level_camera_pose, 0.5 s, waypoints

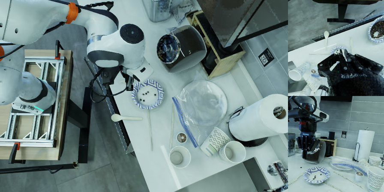R -67 906 338, -9 99 -8, -3 8 100, 15. Camera 1071, 0 95 30, 100 0 0
R483727335491599492497508600015

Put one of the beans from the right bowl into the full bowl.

R518753336499600500493500600016
